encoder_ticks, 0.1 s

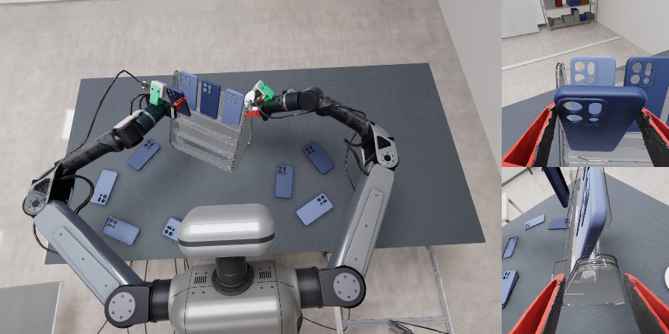R joints 42 146 -96 31 -40 -16, 585 -74 288, 24 80 -55, 83 -46 -31, 51. L joints -43 133 -72 50 38 -58, 627 184 344, 80 -45 -39, -49 -87 0, 71. Camera 79 -44 1141, 32 -2 -95, -8 -100 -1
2522,3714,955,2397,1596,1862,51,1554,3558,1226,2617,2482,1393,71

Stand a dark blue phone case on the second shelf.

2522,3714,955,2397,1596,1862,38,1559,3563,1220,2619,2481,1392,58
